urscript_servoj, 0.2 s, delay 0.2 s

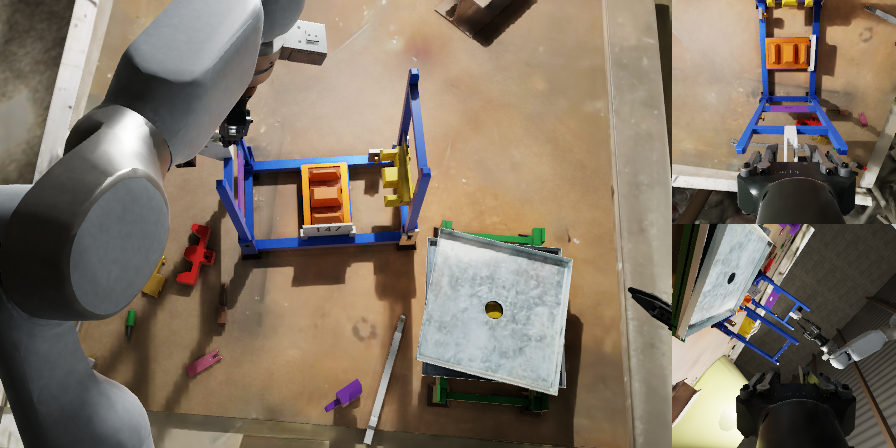R joints -6 1 -74 83 -68 9 80, 385 -351 263, 44 89 5, -53 22 82, 27. L joints -65 -81 133 -67 -63 29 75, 562 247 330, -4 26 -97, -99 -15 0, 41. Camera 156 56 1149, 32 3 -95, 8 -100 0
servoj([-0.1019, 0.0172, -1.2997, 1.4471, -1.1953, 0.1593, 1.3876]) # right
rq_move(188) # right
servoj([-1.1301, -1.4212, 2.3204, -1.1773, -1.0999, 0.4981, 1.3027]) # left
rq_move(151) # left

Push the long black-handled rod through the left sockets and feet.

servoj([-1.1464, -1.4017, 2.3136, -1.1987, -1.1004, 0.4712, 1.2863]) # left
rq_move(192) # left
